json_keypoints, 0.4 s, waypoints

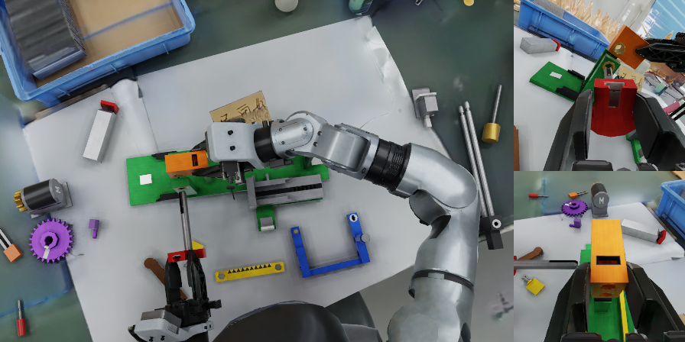R 310 46 142, 14 88 -45, 99 -16 -1, 26. L 183 112 109, 99 -16 0, -14 -85 50, 32. Camera 155 4 824, 17 -5 -98, -30 -95 0
{"right": {"points": [292.7, -59.2, 196.4, 287.2, 50.2, 142.3, 332.2, 42.8, 142.0]}, "left": {"points": [64.7, 130.7, 108.9, 179.5, 89.4, 121.8, 186.7, 133.7, 95.9]}}

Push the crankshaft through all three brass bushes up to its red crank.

{"right": {"points": [293.6, -59.2, 191.1, 300.4, 48.1, 136.9, 320.2, 44.9, 136.7]}, "left": {"points": [64.9, 130.7, 109.0, 182.0, 103.0, 113.9, 184.8, 120.1, 103.9]}}
